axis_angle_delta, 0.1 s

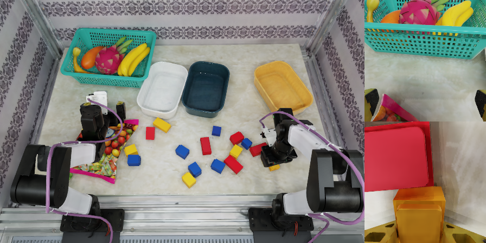R 196 -310 16, -1 0 -100, 24 -97 0, 31. L 386 290 108, 93 5 -36, 4 -100 -4, 93. Camera -167 2 953, 49 1 -87, 0 -100 -1

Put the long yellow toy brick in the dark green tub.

right position: -0.6 0.0 2.2; rotation: 0.32 0.90 -0.31 0.4; gripper: 0.0
left position: 0.0 0.0 0.0
